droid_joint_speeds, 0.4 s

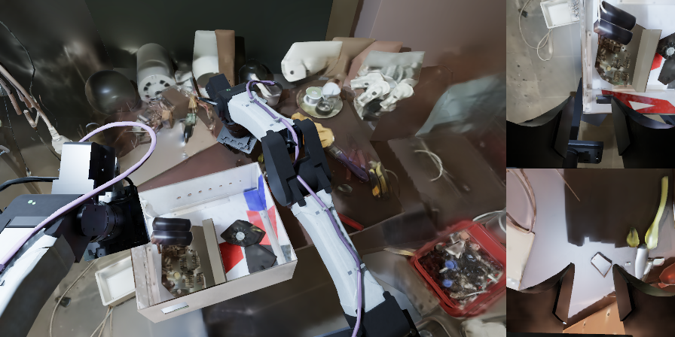R joints 14 161 141 -55 18 53, 555 -112 48, 31 -23 -92, -66 -75 -3, 51. L joints -15 74 57 -49 -8 -16, 264 163 234, 43 2 -90, 5 -100 0, 49. Camera -10 -3 797, 54 -14 -83, -26 -97 0

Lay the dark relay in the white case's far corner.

[0.01, 0.01, -0.08, 0.04, 0.02, 0.03, 0.47, 0.00, 0.00, 0.00, 0.00, 0.00, 0.00, 0.43]
